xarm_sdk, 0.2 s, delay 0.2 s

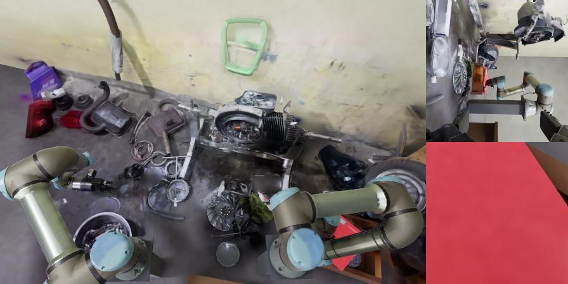R 98 -622 38, -30 -8 -95, -26 97 0, 64. L 383 519 261, -9 -100 0, 1 0 100, 88. Camera -114 -8 1547, 52 -1 -85, -1 -100 0
right.set_servo_cartesian([97.7, -622.5, 37.7, 180.0, -18.0, -164.9])
right.set_gripper_position(619)
left.set_servo_cartesian([382.9, 519.0, 260.9, 90.2, 0.3, -5.2])
left.set_gripper_position(850)

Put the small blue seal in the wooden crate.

right.set_servo_cartesian([97.6, -622.4, 37.3, 179.9, -18.0, -164.8])
right.set_gripper_position(740)
left.set_servo_cartesian([382.8, 518.7, 261.1, 90.2, 0.3, -5.2])
